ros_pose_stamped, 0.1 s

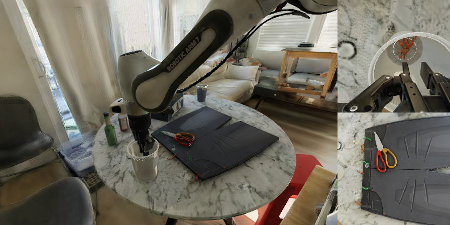R 551 309 116, 0 -1 -100, -100 3 0, 24. Camera 112 516 515, 72 -53 -45, -61 -79 -3
pose: {position: {x: 0.5511, y: 0.3090, z: 0.1163}, orientation: {x: 0.696, y: -0.718, z: 0.003, w: 0.001}}
gripper: {position: 0.0241}

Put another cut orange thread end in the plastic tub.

pose: {position: {x: 0.5501, y: 0.3086, z: 0.1216}, orientation: {x: 0.696, y: -0.718, z: 0.003, w: 0.001}}
gripper: {position: 0.0242}
